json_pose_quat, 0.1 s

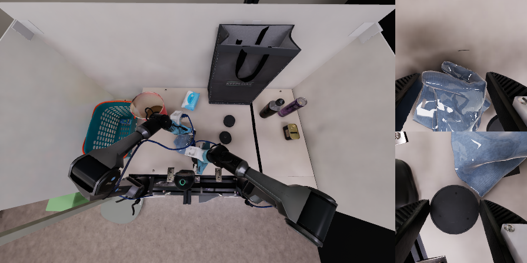R 146 -25 49, 1 32 -95, 96 -27 -8, 74. L 292 52 33, 5 -35 -94, -19 -92 34, 93. Camera 110 -25 690, 28 0 -96, 1 -100 0
{"right": {"position": [0.146, -0.025, 0.049], "rotation": [0.129, -0.790, -0.591, -0.102], "gripper": 0.074}, "left": {"position": [0.292, 0.052, 0.033], "rotation": [0.175, 0.980, -0.090, 0.040], "gripper": 0.093}}

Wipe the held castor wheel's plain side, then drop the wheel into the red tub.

{"right": {"position": [0.172, 0.000, 0.104], "rotation": [0.141, -0.784, -0.577, -0.178], "gripper": 0.055}, "left": {"position": [0.290, 0.064, 0.066], "rotation": [0.175, 0.980, -0.092, 0.038], "gripper": 0.094}}
